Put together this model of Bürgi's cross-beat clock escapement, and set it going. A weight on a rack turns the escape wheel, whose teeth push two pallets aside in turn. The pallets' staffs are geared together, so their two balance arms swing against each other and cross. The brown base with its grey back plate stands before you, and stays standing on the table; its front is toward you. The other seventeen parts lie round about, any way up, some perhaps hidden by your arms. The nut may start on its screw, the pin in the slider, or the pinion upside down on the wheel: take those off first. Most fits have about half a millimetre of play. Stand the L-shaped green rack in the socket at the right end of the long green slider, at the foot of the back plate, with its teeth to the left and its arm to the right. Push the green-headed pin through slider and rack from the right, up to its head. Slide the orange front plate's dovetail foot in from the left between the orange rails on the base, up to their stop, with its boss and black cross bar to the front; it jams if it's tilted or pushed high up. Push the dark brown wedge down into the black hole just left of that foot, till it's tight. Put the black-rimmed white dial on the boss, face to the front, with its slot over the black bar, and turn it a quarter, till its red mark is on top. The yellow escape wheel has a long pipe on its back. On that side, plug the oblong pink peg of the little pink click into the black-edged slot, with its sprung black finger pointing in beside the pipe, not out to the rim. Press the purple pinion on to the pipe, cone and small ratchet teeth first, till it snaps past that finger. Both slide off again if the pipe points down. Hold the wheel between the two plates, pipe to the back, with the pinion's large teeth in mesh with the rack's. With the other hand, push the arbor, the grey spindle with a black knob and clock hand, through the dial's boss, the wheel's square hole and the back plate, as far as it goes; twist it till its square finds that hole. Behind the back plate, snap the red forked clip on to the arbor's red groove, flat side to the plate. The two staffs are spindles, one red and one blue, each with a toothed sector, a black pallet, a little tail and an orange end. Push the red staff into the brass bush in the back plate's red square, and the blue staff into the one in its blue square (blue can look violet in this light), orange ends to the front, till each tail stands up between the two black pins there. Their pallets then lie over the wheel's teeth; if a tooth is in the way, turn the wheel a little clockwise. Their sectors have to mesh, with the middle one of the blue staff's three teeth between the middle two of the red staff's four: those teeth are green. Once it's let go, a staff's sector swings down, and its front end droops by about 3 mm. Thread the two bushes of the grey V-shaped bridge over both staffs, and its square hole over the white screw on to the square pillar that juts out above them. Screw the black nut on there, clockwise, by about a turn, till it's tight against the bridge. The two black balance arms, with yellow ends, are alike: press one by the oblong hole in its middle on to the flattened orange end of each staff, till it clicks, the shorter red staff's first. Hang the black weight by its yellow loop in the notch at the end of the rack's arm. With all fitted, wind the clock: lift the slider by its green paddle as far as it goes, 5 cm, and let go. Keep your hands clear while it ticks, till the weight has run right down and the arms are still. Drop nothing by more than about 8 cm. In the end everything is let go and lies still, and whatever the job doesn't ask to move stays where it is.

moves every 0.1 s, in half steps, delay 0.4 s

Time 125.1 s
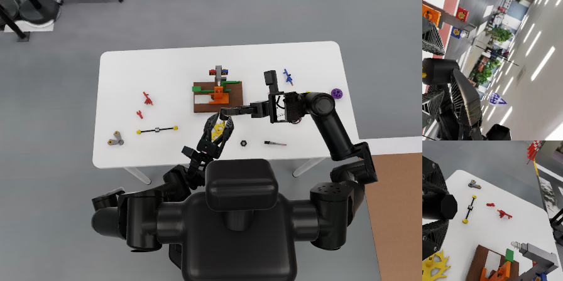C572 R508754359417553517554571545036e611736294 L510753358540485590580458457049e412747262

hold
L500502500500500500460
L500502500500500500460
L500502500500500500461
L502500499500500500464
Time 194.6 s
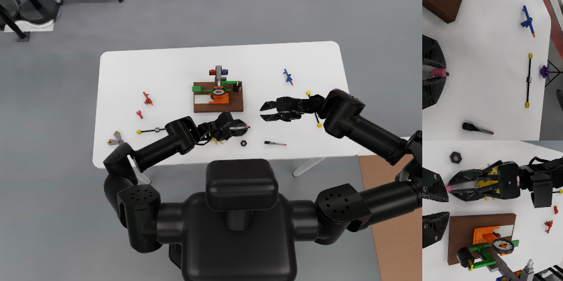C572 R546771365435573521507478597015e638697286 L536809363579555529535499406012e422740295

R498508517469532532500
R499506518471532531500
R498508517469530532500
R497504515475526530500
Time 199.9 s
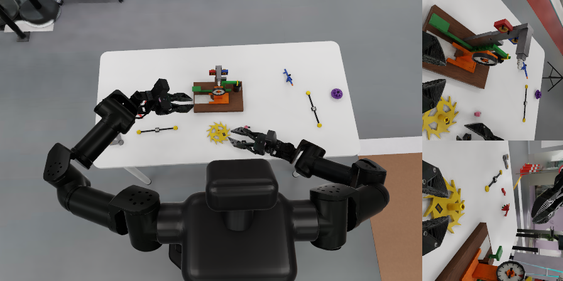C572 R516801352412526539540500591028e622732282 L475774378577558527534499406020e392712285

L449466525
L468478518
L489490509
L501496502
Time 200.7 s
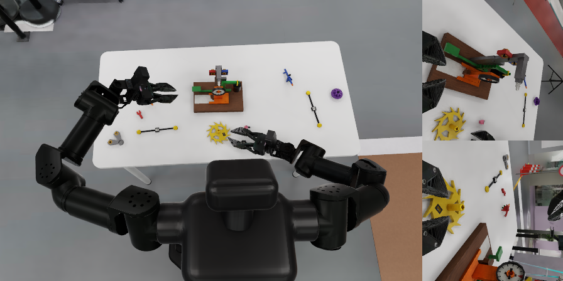C572 R516801352412526539540500591028e621733283 L462766384576559528535499406020e390708285

R479506512
R462512520
R462508520
R471506518
R477508516
R478506515503502500500
R484504512
R486502508
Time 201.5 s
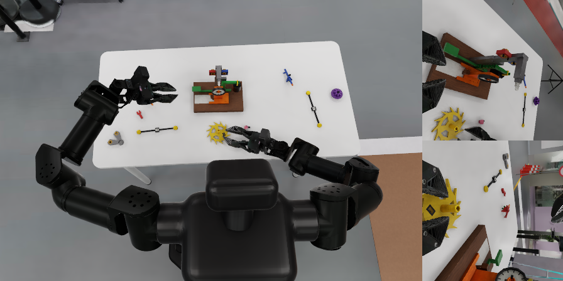C572 R509804354412527538540501592028e617736285 L462765384576559528535499406020e390708285

R491502507
R489504509
R490504510
R487502510
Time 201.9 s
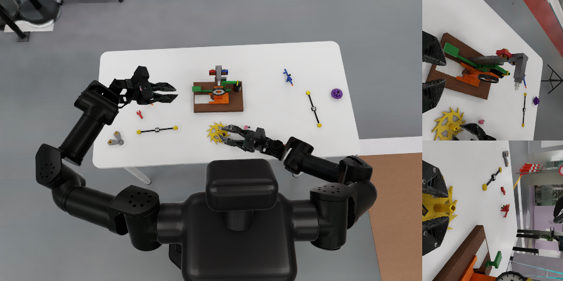C572 R505805356412526539541500591028e614738286 L462765384576559528535499406020e390708285

R493502508
R499500506
R502500503
R502500503
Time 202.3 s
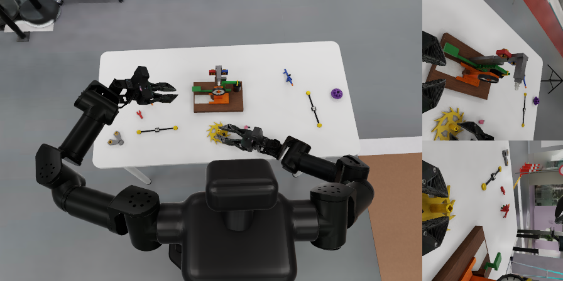C572 R503805357412526539541500591028e613739287 L462765384576559528535499406020e390708285

R502500503
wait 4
R501500502500500500472
R500500500500500500472
R500500500500500500482
R500500500500500500487
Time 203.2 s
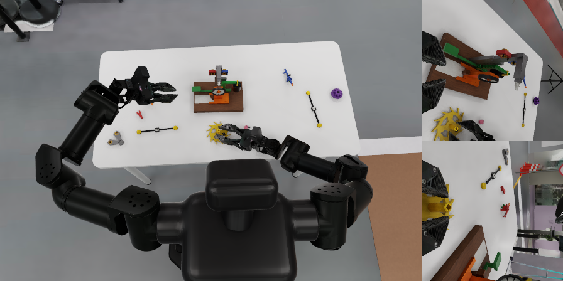C572 R503806358412526539541500591028e612739287 L462765384576559528535499406020e390708285

R500500500500500500487
R500500500500500500487
hold
hold
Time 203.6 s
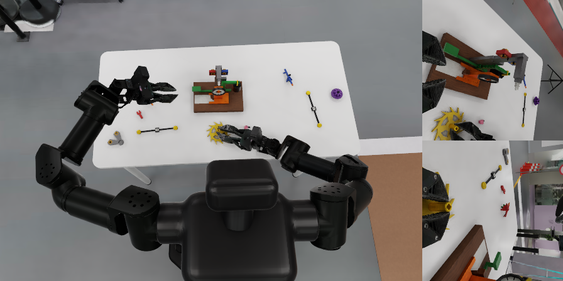C572 R503806358412526540541499591014e613738287 L462765384576559528535499406020e390708285

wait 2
R500478500 L513494487508506501500
R500458500 L524490476517512502500
R501440502497500502490 L526492469517512499500
R504436502494500502490 L525494470516512500500
R507442505488500501490 L525496470516512500500
R508452504484500502490 L528494471517512499500
R508456504484500502490 L524498469516512500500
R510458503482500504490 L525498470516512500500
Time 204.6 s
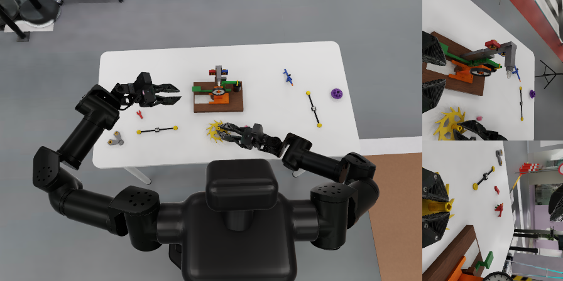C572 R503796358412527539541502591014e617734288 L466762380578556529527512404020e388707282

R508456504484500505490 L523496471514510499500
R509458505485500504490 L523498471514510499500
R508458504484500502490 L522496473516510500500
R508458504484500502490 L523496471513512500500
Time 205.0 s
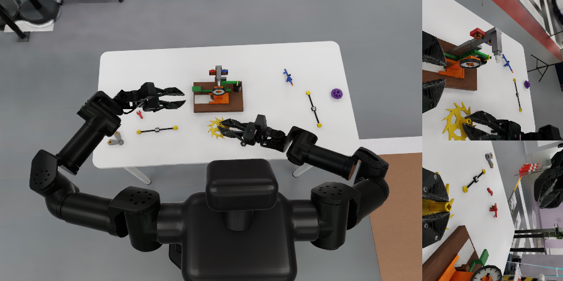C572 R504787358411530535541516590014e623728288 L472760375581551529518525405020e387707278

R508458504485500504490e513482497 L525496470514512499500
R508460504485500504490e512484496 L526496472517512499500
R510460503482500504490 L525496470516512500500
R508460501482500504490 L523494471516510500500
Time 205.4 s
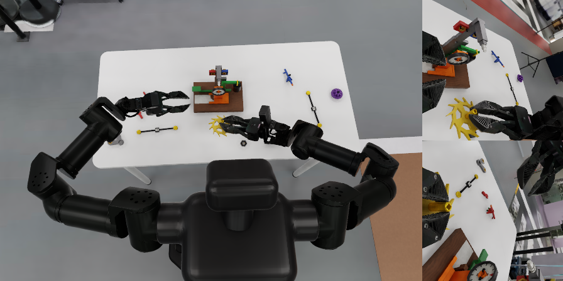C572 R506779359411532532541528587014e626723289 L476758371583548529511536408020e386706276

R509456505485500504490 L523494471516510500500
R508458504484500502490 L523496471514512499500
R508458504484500502490 L525494473514512499500
R507458505485500504490 L523496474514510499500
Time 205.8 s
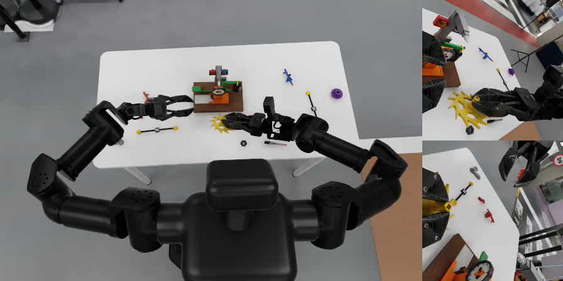C572 R508772359410533528541540582014e628719289 L482756366585544528504549413020e386706275

R508460504485500504490 L526492472514510499500
R508460504484500502490 L526494469516512500500
R509454505482500504490 L526492469517512499500
R511450507481500505490 L526492472517512499500
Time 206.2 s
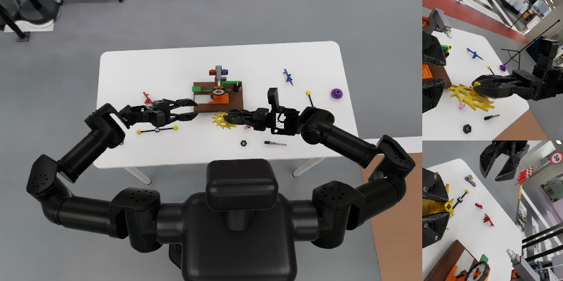C572 R510764360409535524540552576014e630714291 L486754361588540526497559420020e386706274

R509470508488500501490 L528492471517512499500
R505490506 L528490471517512499500
L517496479509508498500
L507500492
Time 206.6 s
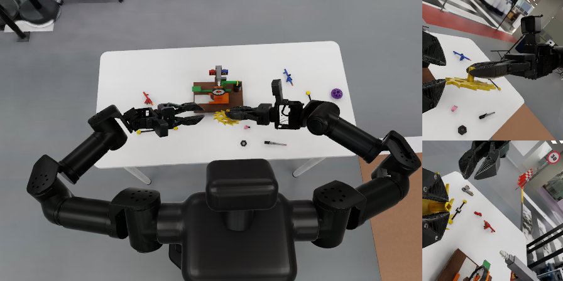C572 R511755360408535518538564567014e631711292 L491752356590537524490569429020e386707274

hold
hold
hold
hold
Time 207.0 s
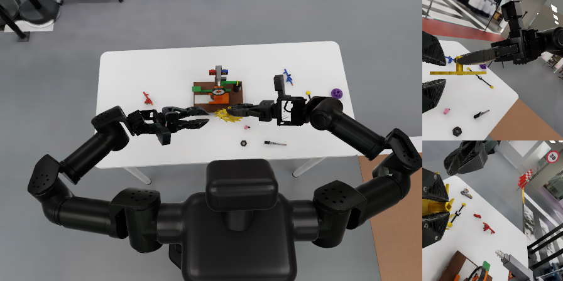C572 R512754361408535518538564567014e631710293 L495750352591535521487575435020e386707274

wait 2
L520508502
L533514507498498501500
L534512504
L528506503
L524504504
L520504502
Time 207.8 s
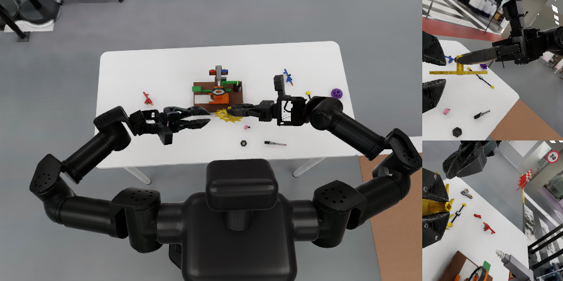C572 R512754361408535518538564567014e631710293 L498752353591535522487574434020e387709276

L515504503
L514502504
L508500504
L508502504
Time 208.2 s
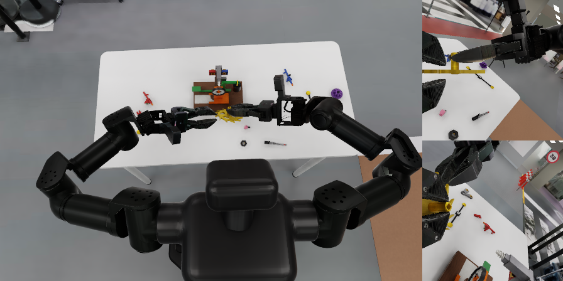C572 R512754361408535518538564567014e631710293 L502754354591535522487574434020e389712278

L511504504
L511504504
L505502503
L500500503
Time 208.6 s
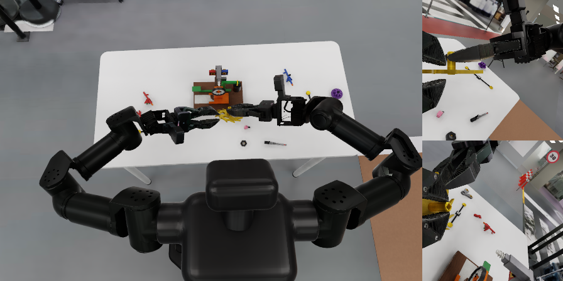C572 R512754361408535518538564567014e631710293 L505755354591535522487574434020e390714279

hold
hold
L498498501501500502480
L498498501501500502480
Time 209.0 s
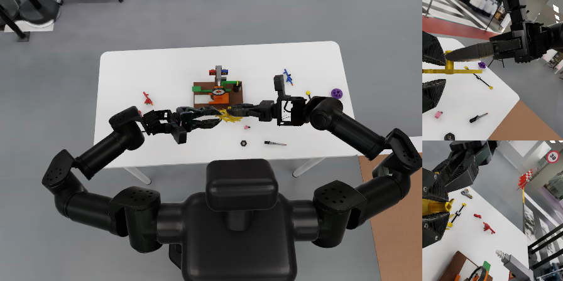C572 R512754361408535518538564567014e631710293 L507755354591535522487574434020e391715280

L500498500500500500487
L500500500500500500495
L500500500500500500495
L500500500500500500495
hold
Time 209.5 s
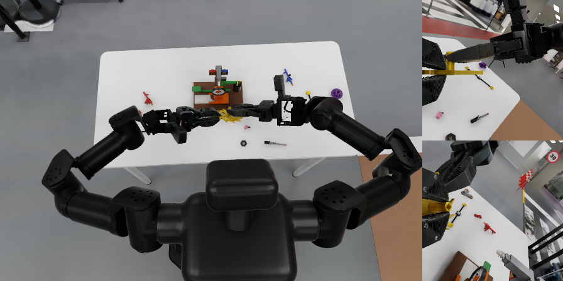C572 R512754360408535518538564567014e631710293 L506755355591535522487574434006e391715280

hold
hold
hold
R498498501500500500514
R498498501500500500511
R500500500500500500509
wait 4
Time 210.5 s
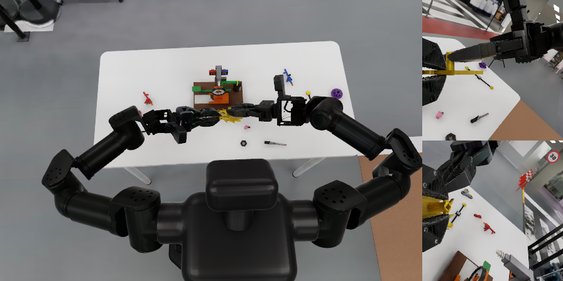C572 R512754361408535518538564567023e631709293 L506755355591535522487574434006e391715280

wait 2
R516494498
R532486492
R544484491
R547484491
R545486493
R542486492
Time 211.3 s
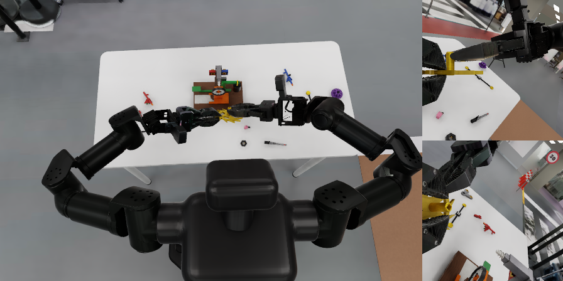C572 R515753360408535518538564567024e632708291 L506755355591535522487574434006e391715280

R523492494
R509498498
R499500496
hold
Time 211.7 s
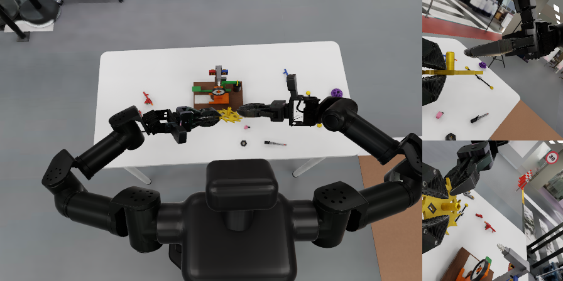C572 R523750358408535518538564567024e636704287 L506755355591535522487574434006e391715280

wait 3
L500500503505502503495
L497502505512504509495
L498500507512504509495
L498500507509504508495
L498498507509504508495
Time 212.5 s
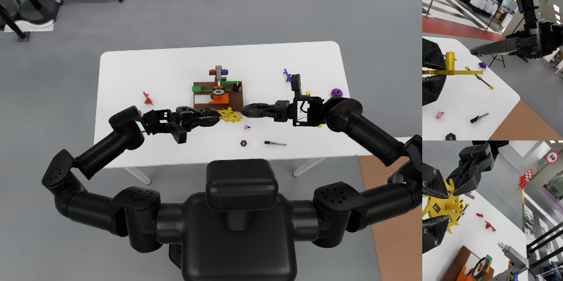C572 R524749358408535518538564567024e637702285 L506755355591536522486575436006e391715280

L499498508511504507495
L499498508511504507495
L497500510509504508495
R507514502506492495500 L497498510509504508495
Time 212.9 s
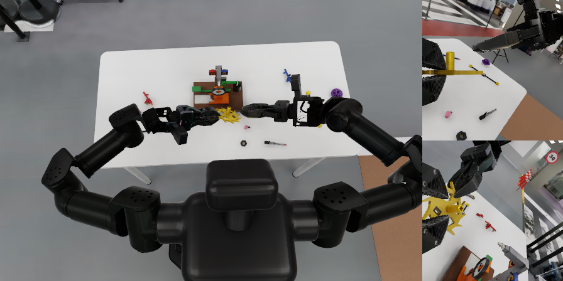C572 R524749358408535518538564567024e637702285 L505756356589541522479578442006e391714281

R511528504513482490500 L497498510511506507495
R511532511514482489500 L497498510511506507495
R510530513513482490500 L497500510509504508495
R510530510513482490500 L499498508509504508495
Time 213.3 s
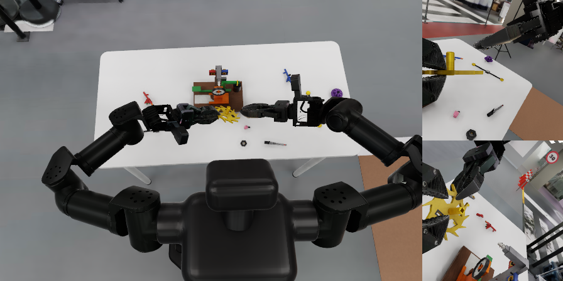C572 R525751357408536516537562569024e636703286 L505757357587544523472581448006e391714282

R509528511513482490500 L499498508511504507495
R507526509511484491500 L497498510512504509495
R507524509511486491500 L497500510512504509495
R509526508511484491500 L499496506507502505495
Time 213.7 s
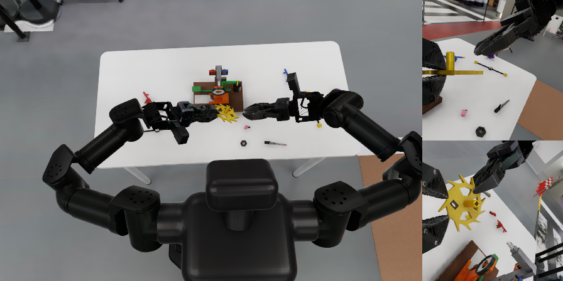C572 R528758359410543507531552580024e634704290 L504757359585548522466582454006e392714284

R507528509513482490500 L501496502
R509528511513484490500 L503496500
R507526509513484490500 L501496502
R507526509511484491500
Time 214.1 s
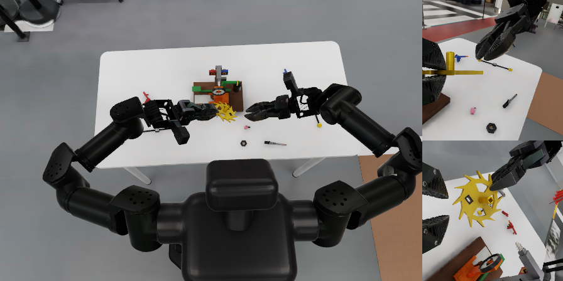C572 R530764359413549499523544587024e632706293 L503758360583551524460583461006e392713284

R506522508511484491500
R507526509513484490500
R509528511513482490500
R509528508511482491500
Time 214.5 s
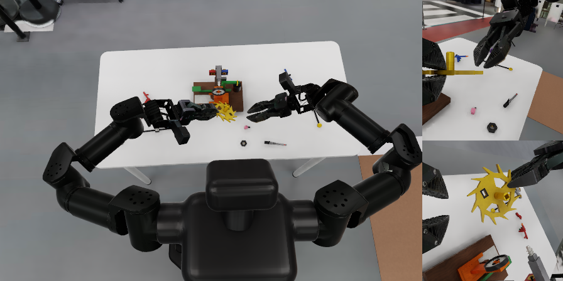C572 R533770361417555493515534593024e629707297 L504758360583551524460583461006e392713285

R507526509511484491500
R507526509511484491500
R507526509511484491500
R509530508513482490500
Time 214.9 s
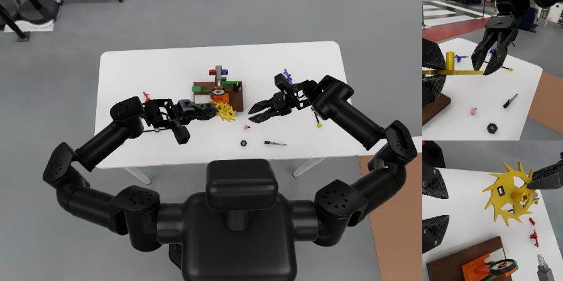C572 R535776362423562487505525597024e626708300 L504757361583551524460583461006e392713285

R509530508513480490500
R509528508513484490500
R507524509511486491500e486514508
R509526508511484491500e485516510
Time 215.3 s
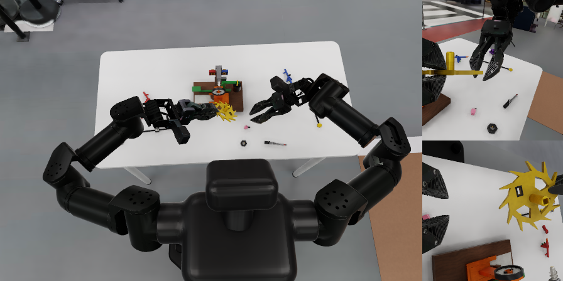C572 R538782363429569483494517598024e624709303 L504757361583551524460583461006e392713285

R506528508511482491500
R508532507513482490500
R509532508514480489500
R510532510513480490500
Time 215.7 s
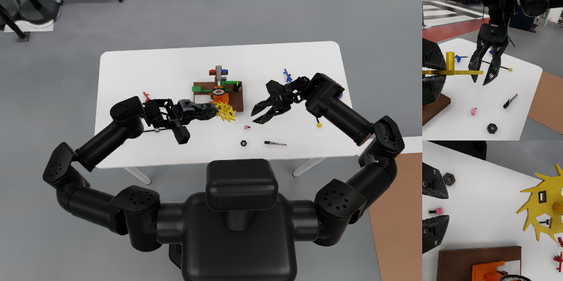C572 R540788364437575481482509598024e621711305 L504757361583551524460583461006e392713285

R509530511513482490500
R505518506508490494500
R500504503
R499498506
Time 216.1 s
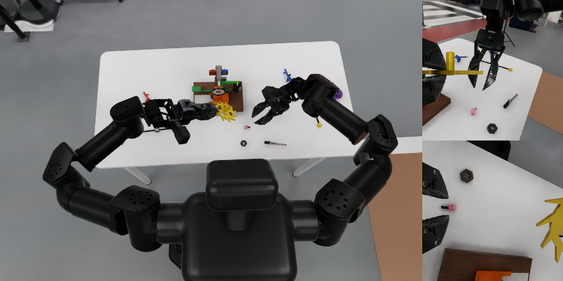C572 R543795365446581480469502595024e618713307 L504757361583551524460583461006e392713285

R498498504
hold
hold
hold
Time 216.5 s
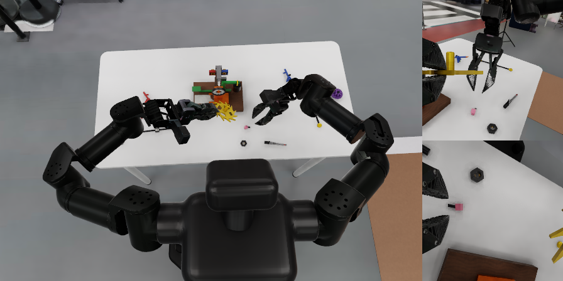C572 R543797366449584480464500593024e617714308 L504757361583551524460583461006e392713285

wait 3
R489520496
R480536490
R479538483500500500500
R484532487
R486526488
R485522491
R489518493
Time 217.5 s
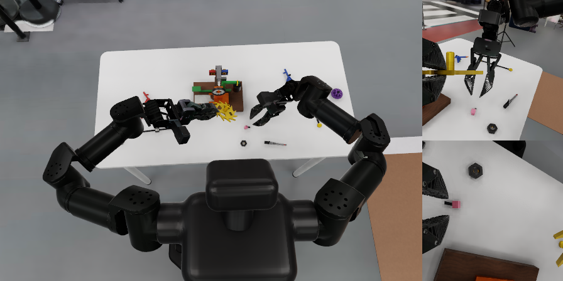C572 R540802365449584482465499594024e615715308 L504757361583551524460583461006e392713285

R493516495
R496512495
R493512495
R492514496
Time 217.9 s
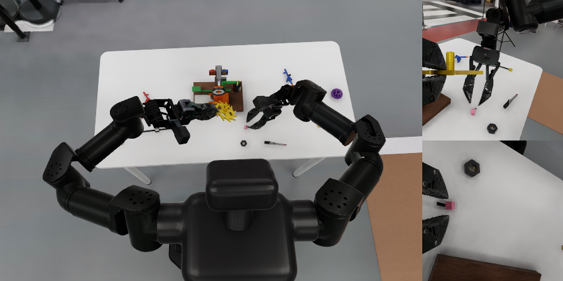C572 R538806364449584482465499594024e614717309 L504757361583551524460583461006e392713285

R492514493
R496508495
R499504496
hold
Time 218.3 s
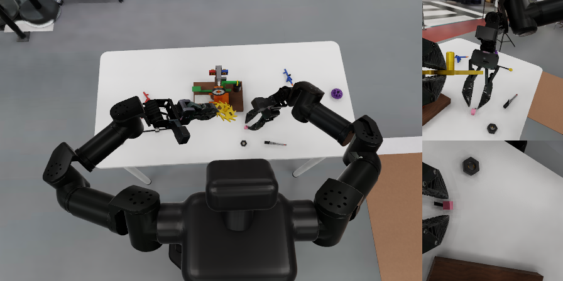C572 R537808364449584482465499594024e613718309 L504757361583551524460583461006e392713285

hold
R499502498500500500476
R499502498500500500476
R500500497500500500485
